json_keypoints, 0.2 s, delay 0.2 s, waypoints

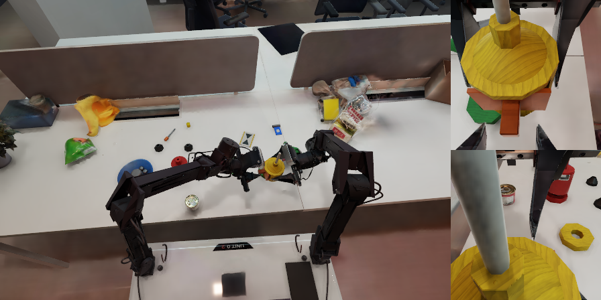R 278 -171 143, -6 94 -33, 99 9 7, 74. L 270 -112 153, 14 -79 -59, -99 -10 -9, 34. Camera -153 14 913, 57 -2 -82, -6 -100 -2
{"right": {"points": [285.8, -284.1, 182.8, 231.9, -175.4, 139.4, 325.1, -167.0, 145.9]}, "left": {"points": [254.1, -16.6, 224.0, 243.8, -114.5, 150.3, 297.2, -109.0, 155.2]}}

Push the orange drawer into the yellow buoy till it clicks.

{"right": {"points": [286.9, -288.4, 180.4, 253.4, -180.5, 132.2, 305.3, -175.2, 136.5]}, "left": {"points": [234.2, 18.9, 225.3, 221.6, -77.9, 150.2, 276.1, -72.9, 154.7]}}
